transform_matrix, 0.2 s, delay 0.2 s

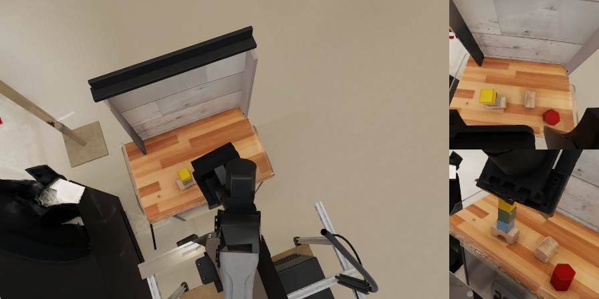R 193 -43 171, 70 5 -71, 11 -99 4, 60. Camera 56 1 975, 25 -9 -96, -36 -93 0
matrix: 0.704 0.110 0.701 0.193 0.107 -0.993 0.048 -0.043 0.702 0.041 -0.711 0.171; gripper: 0.060

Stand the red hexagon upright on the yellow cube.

matrix: 0.731 0.127 0.670 0.193 0.129 -0.991 0.047 -0.133 0.669 0.053 -0.741 0.092; gripper: 0.059
